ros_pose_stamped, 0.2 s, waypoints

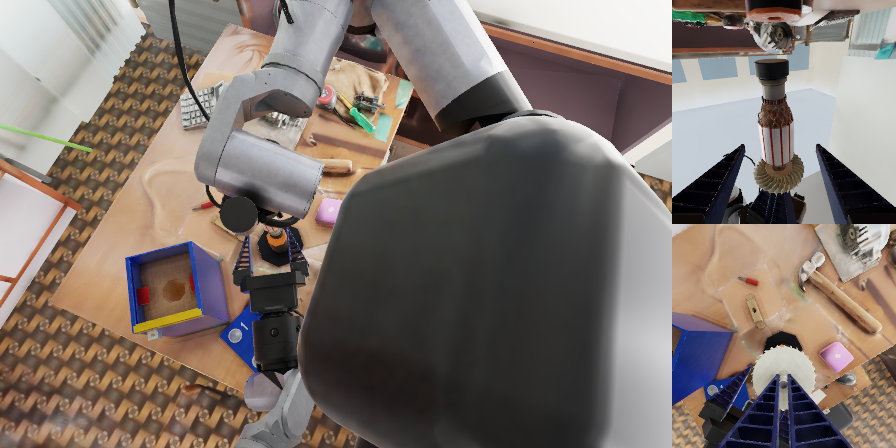R 329 -184 262, 31 -21 -93, -57 -82 0, 10. L 317 -151 184, 42 -91 0, 91 42 0, 75. Camera 131 17 889, 9 -31 -95, -96 -29 0
right_pose: {position: {x: 0.3285, y: -0.1844, z: 0.2620}, orientation: {x: 0.936, y: -0.296, z: 0.181, w: 0.056}}
right_gripper: {position: 0.0099}
left_pose: {position: {x: 0.3172, y: -0.1506, z: 0.1845}, orientation: {x: 0.383, y: 0.595, z: -0.380, w: 0.596}}
left_gripper: {position: 0.0745}

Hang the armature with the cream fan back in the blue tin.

right_pose: {position: {x: 0.3393, y: -0.1707, z: 0.2860}, orientation: {x: 0.947, y: -0.259, z: 0.183, w: 0.049}}
right_gripper: {position: 0.0000}
left_pose: {position: {x: 0.3031, y: -0.1222, z: 0.1853}, orientation: {x: 0.382, y: 0.596, z: -0.381, w: 0.595}}
left_gripper: {position: 0.0747}
